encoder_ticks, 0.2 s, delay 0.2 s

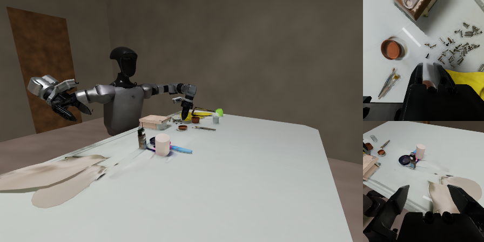R joints 37 -68 -80 -4 37 51 85, 170 -345 152, 71 39 -59, 47 -88 -2, 81. L joints -75 81 -63 11 -23 -27 -92, 251 191 34, -13 -28 -95, -75 66 -9, 20. Camera 817 -668 317, -54 80 -28, 83 56 0
2464,1273,1136,2003,2467,2624,3013,81,1200,2967,1333,2178,1784,1736,1001,20

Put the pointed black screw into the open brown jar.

2464,1273,1136,2003,2467,2624,3013,81,1106,2943,1237,2132,1817,1735,1001,20
